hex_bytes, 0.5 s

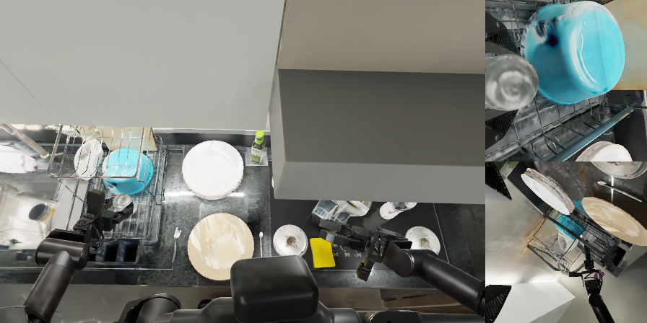R 258 1062 267, -95 7 31, -24 -80 -55, 98. L -443 1197 390, 18 73 66, 97 0 -26, 66. Camera 1279, 1 90 43, 100 -1 0

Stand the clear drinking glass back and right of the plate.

74583FB8A6E07516900D096B8454F57FE803802C29
